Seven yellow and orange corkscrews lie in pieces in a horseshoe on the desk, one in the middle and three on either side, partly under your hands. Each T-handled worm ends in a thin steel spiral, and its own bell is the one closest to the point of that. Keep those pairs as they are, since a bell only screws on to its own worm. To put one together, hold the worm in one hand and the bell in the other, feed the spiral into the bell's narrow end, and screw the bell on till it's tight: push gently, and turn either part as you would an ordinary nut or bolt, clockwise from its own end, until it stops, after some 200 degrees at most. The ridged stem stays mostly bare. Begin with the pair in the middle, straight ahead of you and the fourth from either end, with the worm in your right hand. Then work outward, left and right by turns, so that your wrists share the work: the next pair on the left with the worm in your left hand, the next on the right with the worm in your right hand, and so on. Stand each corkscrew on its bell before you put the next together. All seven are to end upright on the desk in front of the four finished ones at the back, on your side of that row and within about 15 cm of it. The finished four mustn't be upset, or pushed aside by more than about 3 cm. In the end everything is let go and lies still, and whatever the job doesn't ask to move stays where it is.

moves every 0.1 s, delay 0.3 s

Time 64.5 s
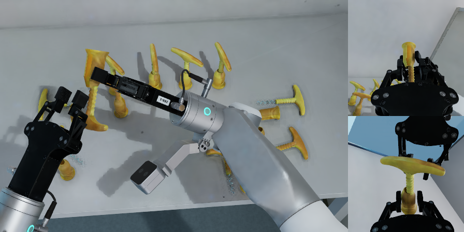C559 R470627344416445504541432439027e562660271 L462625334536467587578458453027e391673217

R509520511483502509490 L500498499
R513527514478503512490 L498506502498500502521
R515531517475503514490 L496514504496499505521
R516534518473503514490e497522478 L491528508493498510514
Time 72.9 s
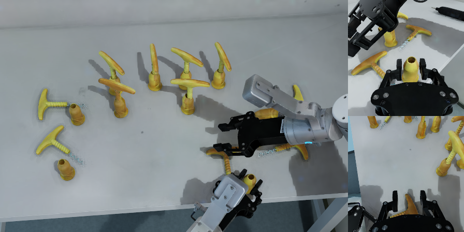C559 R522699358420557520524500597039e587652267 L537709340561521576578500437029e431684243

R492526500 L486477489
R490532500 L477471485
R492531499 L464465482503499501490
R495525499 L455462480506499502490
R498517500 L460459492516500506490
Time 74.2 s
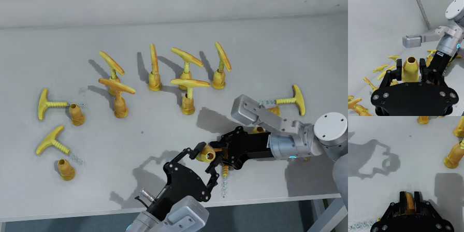C559 R519716359420557520524501597016e578655270 L512667337560484578572554456029e404674242

R500484500e513492499 L484463517528500510490
R502476502501505499490 L484463517528499510490
R499468503501510500490 L484461517529499510490
R499479501500518500490 L484462517528499510490
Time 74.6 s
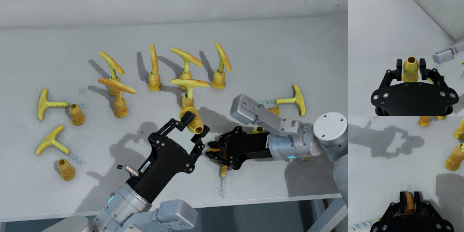C559 R519714359420557520525501597016e580654269 L507653342564464568564574480029e401669248

R498490502500526500490 L484461517528499510490
R497498498500528500490 L484460517529499509490
R497497499500528501490 L485459517529499509490
R497496499500528501490 L486460517528499509490
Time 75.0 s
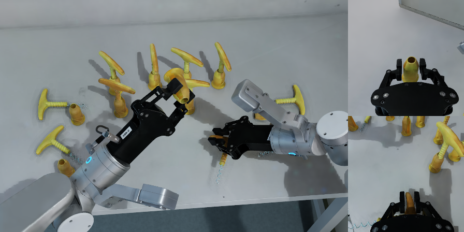C559 R520705362427558538546500589016e590656262 L501638347570449550551585514029e401661255

R496496499500529501490 L486460516527499509490
R494495499500529502490 L488466514523499508490
R495496500500529502490 L490470512520499506490
R496496501500529502490 L494478509514500505490
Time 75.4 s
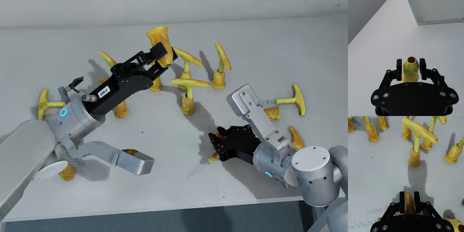C559 R521704363452558566580499560016e591667251 L495623353578443527540578549029e404652265

R495497501500529502490 L497483506510500503490
R496497501499529502490 L499491503505500501490e508497505
R497498501499529501490 L500496502
R497501502500528501490 L499498501
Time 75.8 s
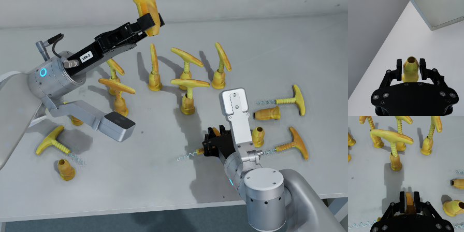C559 R521703365485557581598499519016e573679246 L491613357583445513533566567029e409643272

R496505502500527501490
R498519502499517501490
R497531501499506501490e501496506
R502529499e514499505
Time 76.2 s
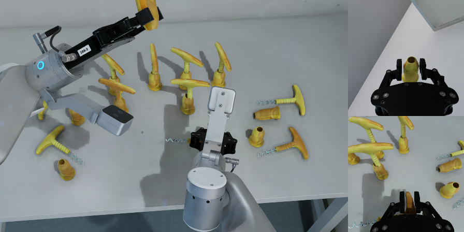C559 R521703365520557580597500476016e550682246 L490612357583446511533565569029e411642274

R502517500
R501507501
R501502501
R501499501501500500523
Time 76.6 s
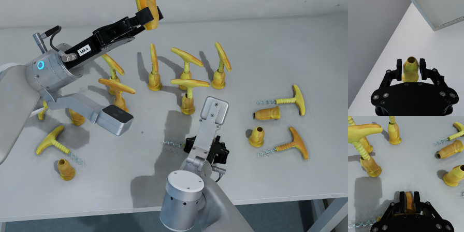C559 R520713365527558577594500466016e545681249 L490612357583446511533565569029e411642274

R500499501501500500523
R500499500500500500518
hold
hold
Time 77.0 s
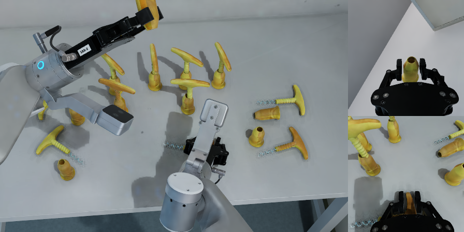C559 R520714366528558577594500466027e546681249 L491612357583446511533565569029e411642274

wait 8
R499492498
R499485496
R497479495501494501491
R495478494501488501491e527504497
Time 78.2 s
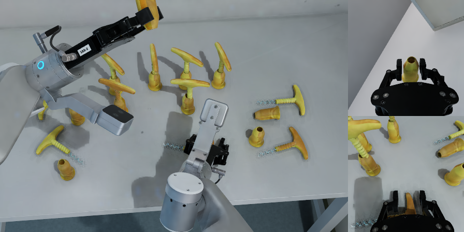C559 R520713365528558577594500466037e546681249 L491612357583446511533565569029e411642274

R497487496502480500493e546503496
R496495498503472500500
R499501496502471500500
R500502496503471500500
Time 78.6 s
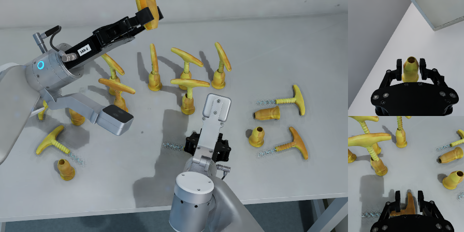C559 R518705364516558580598502479029e554681248 L491612357583446511533565569029e411642274

R499501497503470500500
R500501498503471500500
R500500498503471500500
R501502498502471499500
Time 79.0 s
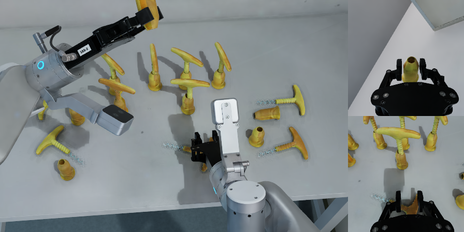C559 R515705362474554580596504528028e579677247 L491612357583446511533565569029e411642274

R502501499503471499500
R502501499503471500500
R503503499502472500500
R503503500502472500500
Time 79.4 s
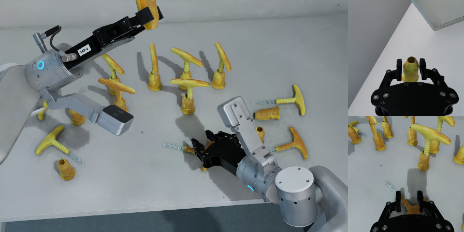C559 R513704361444550566577504563028e592667250 L491612357583446511533565569029e411642274

R501502501502476500500
R501502502502481500500
R501502501502486500500
R501502501501491499500
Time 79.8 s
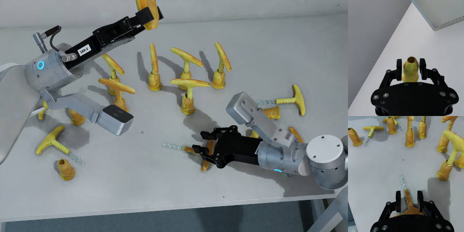C559 R512705359420547538544502590028e591658260 L491612357583446511533565569029e411642274

R501502501500496499500
hold
R501502499
R500502498
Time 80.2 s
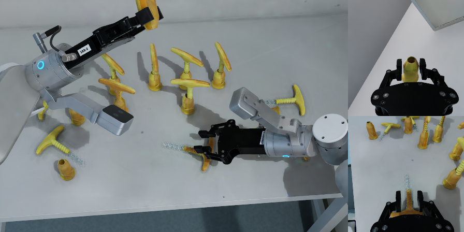C559 R512705359415546524527500596028e584654267 L491612357583446511533565569029e411642274

R500502498
R501502499
hold
hold
hold
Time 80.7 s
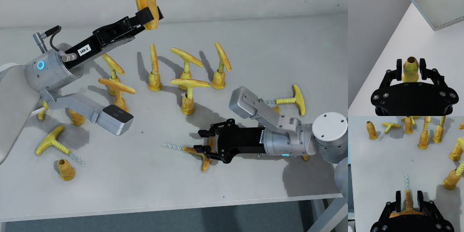C559 R512705359415546523526500596028e584654268 L491612357583446511533565569029e411643274

hold
R497505500 L507500500
R495510501 L513500500
R491516501 L523500499
R489520502 L529501500500500501490
R492519501 L526501500
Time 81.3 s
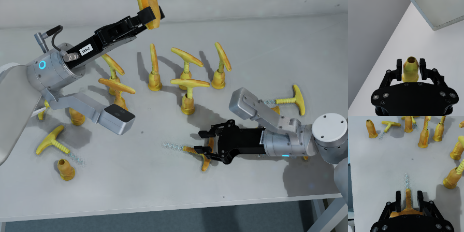C559 R512707359415547523526500597028e582655268 L493612357583446512533565569029e413643274

R496515501 L520500499
R500511501 L510501500
R499508500 L504501500
R499503500500499500472
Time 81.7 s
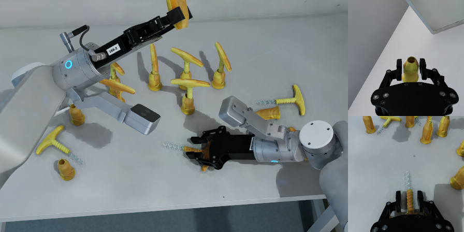C559 R509713360415547523526500597028e577656270 L502612358583446512532565569029e416643275

R500502500500500500472
R501502501500500500484
R500501500499500500490
R500501500499501500490
